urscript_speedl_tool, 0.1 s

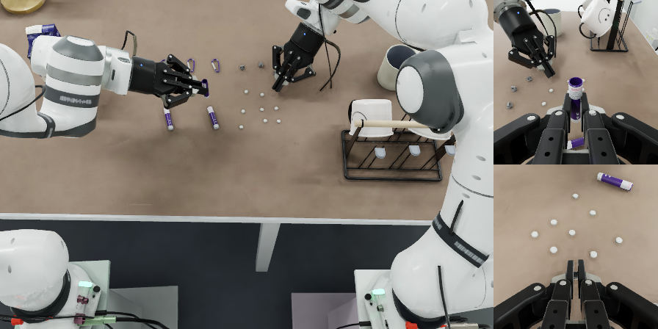R 90 969 647, -50 66 -56, -74 1 67, 8. L -93 864 570, 91 41 4, 5 0 -100, 12. Camera 998, 1 91 40, 100 -1 0

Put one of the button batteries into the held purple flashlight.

speedl(in_tool([0.214, 0.079, -0.025, 0.00, 0.00, 0.00]), a=5) # right
rq_move(255) # right
speedl(in_tool([0.000, 0.000, 0.000, 0.00, 0.00, 0.00]), a=5) # left
rq_move(255) # left
